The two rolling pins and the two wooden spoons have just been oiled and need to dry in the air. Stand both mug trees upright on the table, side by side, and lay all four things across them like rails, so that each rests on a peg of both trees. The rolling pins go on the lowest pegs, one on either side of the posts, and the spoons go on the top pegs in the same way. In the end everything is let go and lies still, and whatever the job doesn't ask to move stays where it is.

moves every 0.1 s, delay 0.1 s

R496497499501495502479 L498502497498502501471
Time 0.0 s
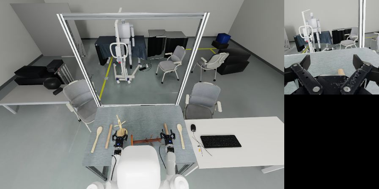C544 R563777402500500600599511500090e554768284 L444771398501490599400503502089e440774278

R493495499503490504479 L496505494496504502471
R489492497505484506485 L492509489493506503480
R486491497506480509500 L489511487492508503500e460501489
R485488497507478509500e537492509 L487514487490509504500e452498491
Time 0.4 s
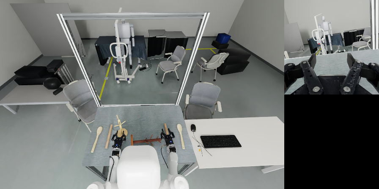C544 R558774401478492597595521523068e560767286 L442773394510498599401502510061e433774276

R483487497507476509500e541488514 L488517488488512507500
R482488496506475509500 L491517493488513507500
R482487496505476511500 L490518498488512506500
R477488493500478514500 L492518507488511506500
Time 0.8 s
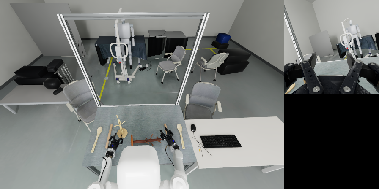C544 R549769399449477583576533556068e573762291 L439781391527518595404498528061e418772276

R473491490495480514500 L493518512488512506500
R468497484487485513500 L496517518488512506500
R468500482481490513500 L496517521488512506500
R467503477477495514500e511500477 L499515522489512505500
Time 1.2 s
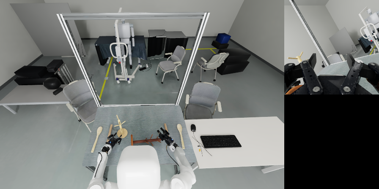C544 R538765394438477575553558562068e584757293 L438790396541538583411498545061e410768286

R469505477475498513500e511500476 L497515521490511506500
R469505476475498511500 L498512518491509505500
R470505477476498512500 L498509516492507504500e487478533
R470504478476498513500 L500506512495506502500e486480525
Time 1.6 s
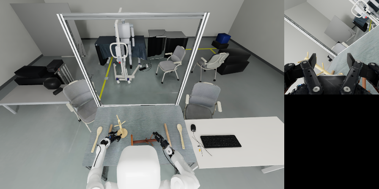C544 R526767386439495579540585536068e586758285 L438797403549551570418501557061e407761299

R469504478475499513500 L496504509497504503500
R469503478475499512500 L499501505498502502500
R469502478476499512500 L500499502
R469504480476499512500 Le491493502
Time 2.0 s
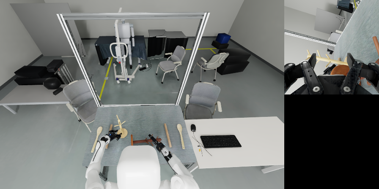C544 R514769377438514577524597502068e582760281 L437798405550554567420500560061e404757305

R469506482476499512500 Le489492502
R471513488477500510500 L498499501
R472521493478501508500e467513501
R473530500479502506500e464512505
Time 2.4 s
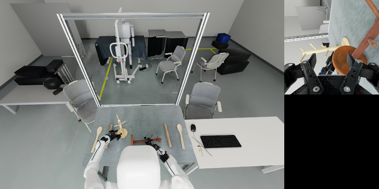C544 R502776371435532569511594468068e573764281 L437798405550555567420500560061e401755305

R474535504480502505500
R476538507481502504500 Le492494502
R476538507482502503500 Le491493502
R481530506486502502500
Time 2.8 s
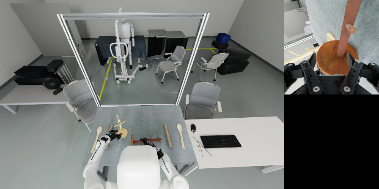C544 R492792373435547560505581442068e561767284 L437798405550555567420500560061e400754306

R486521506489501502500
R494511504494500501500
R498502502
hold
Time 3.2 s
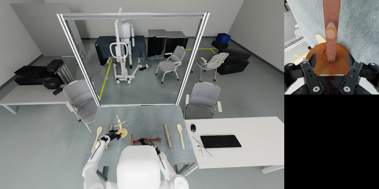C544 R488797374434551555504575434068e555767288 L437798405550555567420500560061e400753307

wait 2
R495504505 L504505505
R490508509 L509510511
R486509512 L514513515
R484510513 L516512517
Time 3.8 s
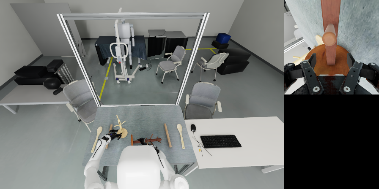C544 R486801377435552555503575434068e553767291 L439801409550555567420500560061e404753310

R486508511 L514510515
R488505509e499496515 L512507512
R494503505501500500460e503497510 L506504506500500500460
R500501503501500499460 L504501501500501500460e500496504
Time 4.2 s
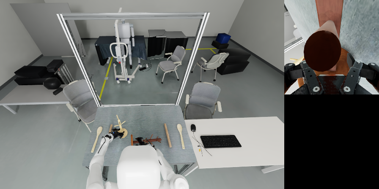C544 R481803380434551556503576435056e551766295 L443804414550554567420500560050e410751316

R501501500500500499460 L501501499500501500460e497497502
R500501500500500500463 L498501500500500501470
R500500500500500500475 L499501500500499500478
R500500500500500500478 L499501500500500500478
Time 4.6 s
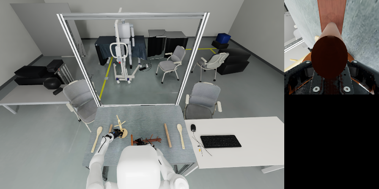C544 R481803380435551556503576435023e551766296 L443804414550554567420500560023e410750317

R500500500500500500478 L500501499500500500478
R500500500500500500478
hold
hold
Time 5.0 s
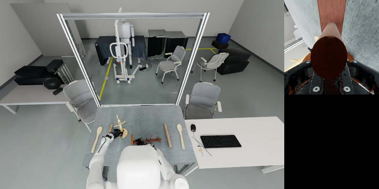C544 R481803380435551556503576435023e551766296 L443804414550554567420500560023e409750317

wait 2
R500489500 L500493500
R500477500 L500486500
R499471502 L499488501
R499474502 L499495501
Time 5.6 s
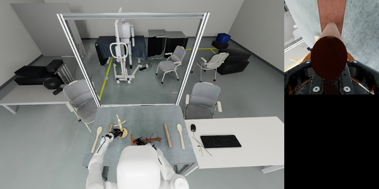C544 R481797380435552555504575434023e552766296 L443801413550554567420500560023e408750316

R500484501e506498504
R499492501e506498504 L501498501
R500497502 L501498501
R498496502 L500498501
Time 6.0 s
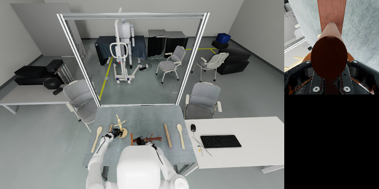C544 R482794380435552555504575434023e553765296 L443801413550555567420500560023e408750316

R499496502 L500498501
R499496502 L500498501
R499496502 L501498501
R499497501 L501498501
R499497501
R499497501
R499497501
R499497501
R499498501
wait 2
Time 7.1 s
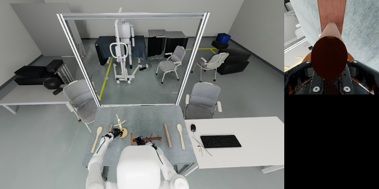C544 R481794380435551556503575434023e555765297 L443801413550554567420500560023e408751315

hold
R506497500504496498490 L501500500500495500490
R512494499508493496490 L503500500500490500490
R524491500513489493490 L507503497499485499490
R529489498516485492490 L509503496499482499490
R535489500518484490490 L511503495500482499490
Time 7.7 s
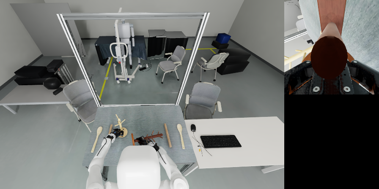C544 R488790379429547553518585450023e565762299 L444800414534554577409500541023e410755312

R534488499519484489490 L510503496500482499490
R528491499519484490490 L510503496500482499490
R522494499518484491490 L511502497500482500490
R514498499516486491490 L511502497499482500490
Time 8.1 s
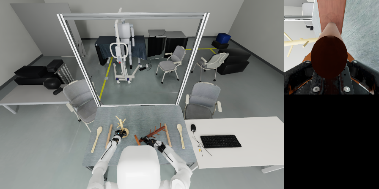C544 R498785378422542547538591482023e580756302 L446801413511554584401499514023e419760308

R509500499515487491490 L511501497500482499490
R503501498514488492490 L511501497500481499490
R502502500513488493490 L511503497500481499490
R500502499513488493490 L511503498500484500490
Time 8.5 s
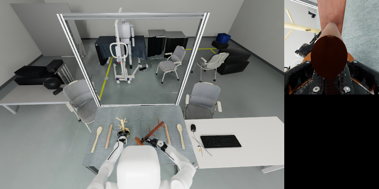C544 R499785377418541540548587509023e585752305 L449801412487554583401500485023e430762309

R501502500514489493490 L510504500500487500490
R500502499514488493490 L507507500500493500490
R501503499513488493490 L505509501
R500502500514488493490 L500506500e496498504
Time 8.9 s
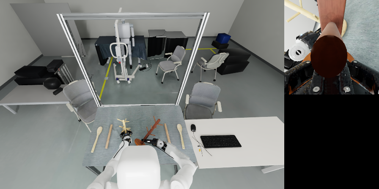C544 R499786376415541533552578536023e585749308 L451804412477554581404500473023e439761311

R500502500514488493490 Le493498504
R499502499514488493490 L499501500500501501534
R498503499514489493490 L500501500501501501534
R491504499514488493490 L500501500500501501529
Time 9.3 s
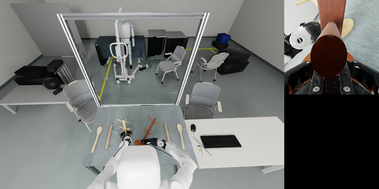C544 R498787374414543526550563560023e585747312 L451804413478554581404501473046e437760312

R484505498515487493490 L500502499499500501510
R472506496516486493490 L501495488500504500500
R464509495516486492490 L503488478500508500500
R452511493516486493490e464509513 L488489468497511501500
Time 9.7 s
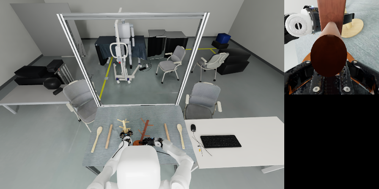C544 R488791372415549519541541582023e578747317 L452801409483554583402502479055e431761309

R444512493516486494490e456510513 L476487465495513501500
R438512490514486494490 L451494476492511502500e435495481
R438512491514486494490 L437503487489509501500
R440511492514487494490 L428507497486506502500
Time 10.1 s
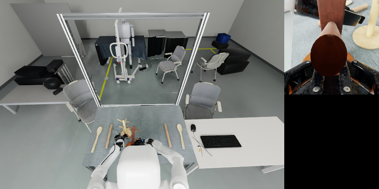C544 R465797368417554512525517595023e560749322 L438797400497563578400501496055e411761302

R443512492514488494490 L429510499484505502500
R457512494510491496490 L434510504484504501500
R471513496506494498490 L439511506484502501500
R488513500503498499490 L455508506488501502500
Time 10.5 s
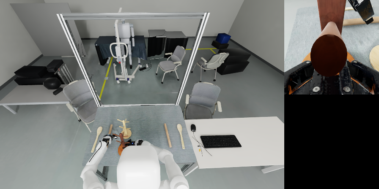C544 R448803365419558509512501599023e544748326 L412803399503580560400501503055e397753304

R495510500 L469504505493501502500
R500506501 L486503502496501500500
R500503500 L494502499
R501502500 L499502498
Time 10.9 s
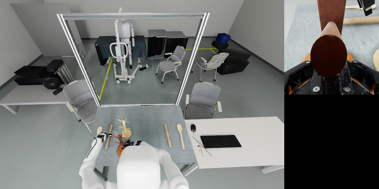C544 R446805365419557509512500599023e540747326 L405803401503583555400501503055e395749307

R501502500 L499503498
R501502500 L499502498
R501502500 L499502499
R501502500 L499502499
R501502500 L499503498
R501502500 L500503498
L500502498
L500502498
L499503498
L499503498
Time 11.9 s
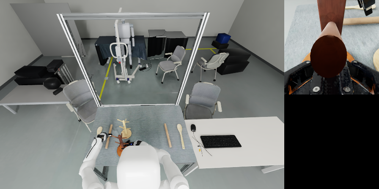C544 R446805365419557510512500599023e539748325 L405803401503583555400501503055e395749307

L499503498
R501501500500500500534 L499503498
R501501500500500500534 L499503498
R500500500500500500529 L499503498
R499498501500500500509 L500502498
R499498501 L500502499
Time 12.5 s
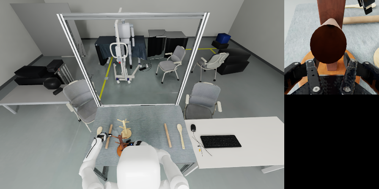C544 R447806365419558510512500599055e540748325 L405804401503584555400501503055e395749307

R499497501
R498497501
R498497501
R498497501
R498497500
R498496500
R498496501
R498496501
R499497501
R499497501
R509489499
R519482498
R539478502500503500500
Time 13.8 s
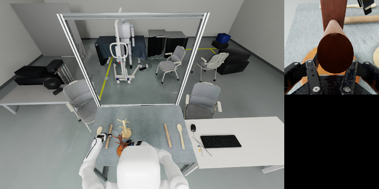C544 R450803364419558509512500599055e547748325 L404804400502584555400501503055e395749307

R552476504499507499500
R562485513497514498500
R565493519495519497500
R566497521494521495500
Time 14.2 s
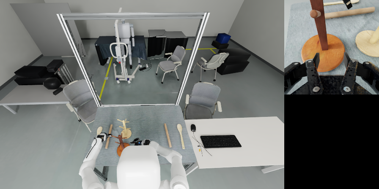C544 R474798369425562521530504595055e567748322 L404804400502584555400501503055e395749307

R565497521495522495500
R565497521495522496500e534499480
R565498520495521496500
R565498520495521495500
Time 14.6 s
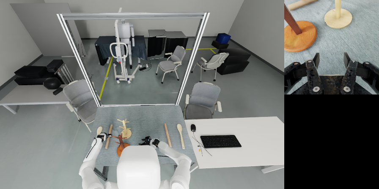C544 R501798378440570538559508580055e581747315 L404804400502584555400501503055e395749307

R565497521495521495500
R564497522495522496500
R564497521495522495500
R564499521495521495500
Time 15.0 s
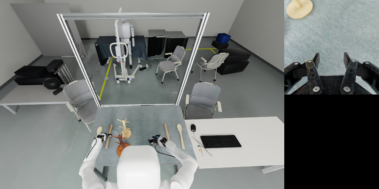C544 R527798386459578547582508557055e590744311 L404804400502584555400501503055e395749307

R565500522495521495500e508496495
R565503522495522495500e504498497
R563505521495522496500
R559506520496520496500
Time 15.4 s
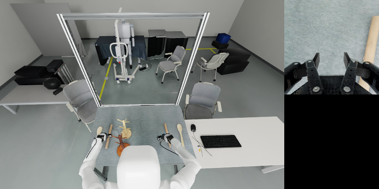C544 R554801394481585549596505528055e592742310 L404804400502584555400501503055e395749307

R555505521497519495500
R539503516497514497500
R525500513499509499500
R511497509500504500500
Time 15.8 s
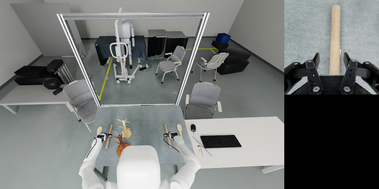C544 R572804400497588548600500507055e592741313 L404804400502584555400501503055e395749307

R501496505
R497496504
R497496503
R498496503
R498496503
R497496503
R497496503
R498496503
R498496503
R498496503
R497496503
R497496503
R498496503
R498496503
R498506506 L500508504
R498515509 L500517507
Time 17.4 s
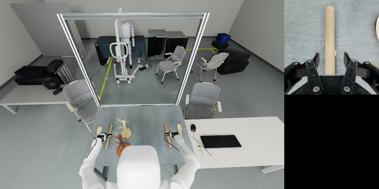C544 R573805401497588548600500506055e590741315 L404805401502584555400501503055e396749308

R497522511 L502522510
R497524512 L502524512
R496519512 L502519512
R496513510 L502514510
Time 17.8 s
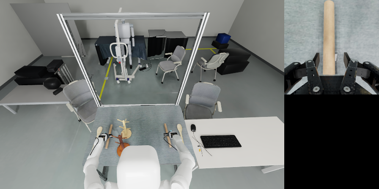C544 R573815405497588547600500506055e584742318 L404815405502584554400501503055e402749313

R497504508501500500460 L501506507500500500460
R498500504501500500460 L501501503500500500460
R498498503501500500460 L501500500500500500460
R498499501500500500472 L501501498500500500474
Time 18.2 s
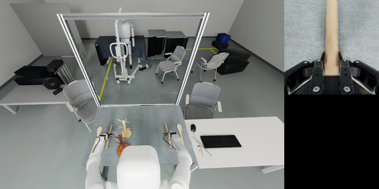C544 R573816407497588548600500506029e580743321 L404816407502583555400500503027e405748316

R498499501500500500472 L501502498500500500474
R498499501501500500472 L500502498499500500474
R498499501 L499501499
R498499501 L499501499
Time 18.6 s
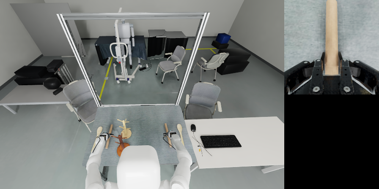C544 R573816407498588548600500505029e580743321 L405816407502583555400500504027e405748316

R498499501 L499501498
R498499501 L499501498
R498499501 L499502499
R498499501 L499502499
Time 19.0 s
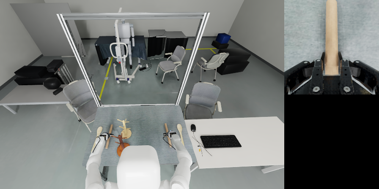C544 R573816407498588548600500505029e580743321 L405816407502584555400500504027e405748316

R498499501 L499501498
R498499501 L499501498
R498499501 L499502498
L499502499
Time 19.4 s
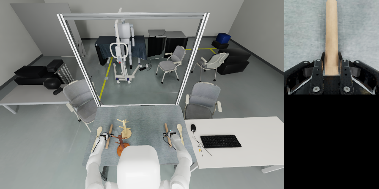C544 R573816407498588548600500505029e580743321 L405816407502584555400500504027e405748316

L499501499
L499501498
L499501498
L499502498
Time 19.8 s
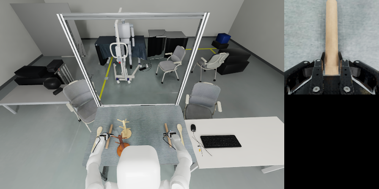C544 R573816407498588548600500505029e581743320 L405816407502584555400500504027e404748316

R499492501 L499494499
R499484501 L499486499
R503477500499500500474 L498477500
R507473499499501500474 L497472500
